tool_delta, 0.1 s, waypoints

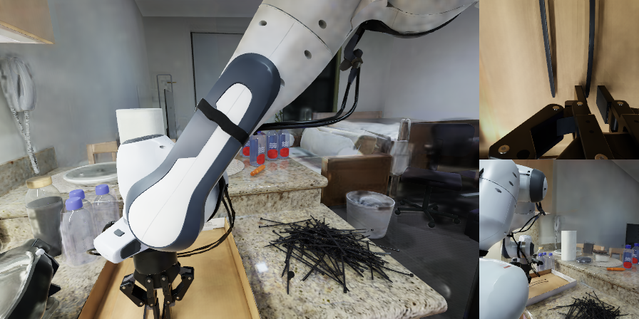R -160 405 372, 1 100 -1, 99 -1 17, 19. Camera 426, 0 25 97, 100 2 0

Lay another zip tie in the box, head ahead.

R500498500500499501501
